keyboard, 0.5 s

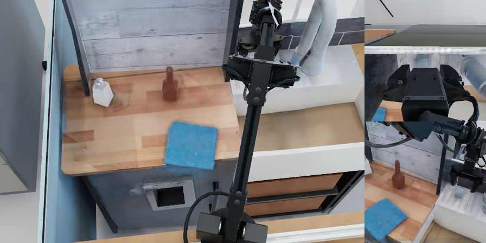R 175 797 637, -2 100 0, 99 2 12, 55. Camera 849, 0 87 50, 100 0 0

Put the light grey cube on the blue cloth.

> a3 f35 x8
